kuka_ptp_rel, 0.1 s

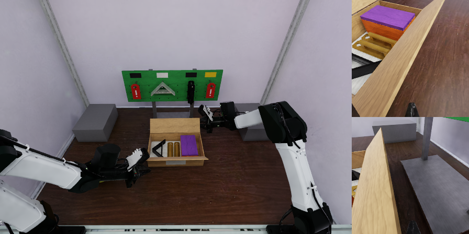R joints 17 137 88 17 -54 -26, 502 -108 72, 24 92 -32, 97 -26 -1, 0. L joints -45 85 20 34 18 9, 214 112 76, 35 -79 -50, -91 -42 2, 0. Camera -162 2 664, 77 0 -63, 0 -100 0

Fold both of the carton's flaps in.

L: PTP_REL {A1 0.01, A2 0.15, A3 0.00, A4 0.30, A5 -0.01, A6 -0.05}
